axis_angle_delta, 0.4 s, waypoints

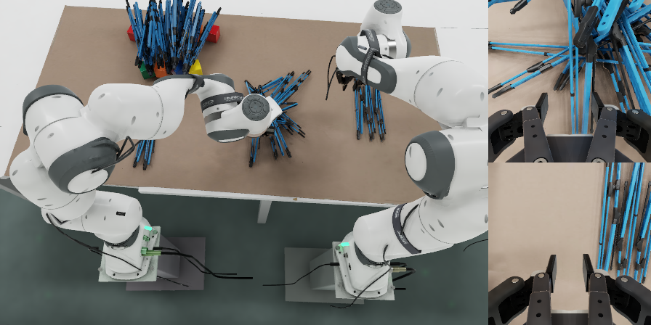R 516 -325 122, 0 0 -100, -1 -100 0, 32. L 347 1 53, 27 2 -96, -5 -100 -3, 54. Camera -188 -4 1097, 38 2 -93, 7 -100 0

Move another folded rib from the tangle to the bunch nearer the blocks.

right gripper: 3.2
left position: 0.8 -1.4 -0.9; rotation: -0.83 0.42 -0.38 2.2; gripper: 5.4
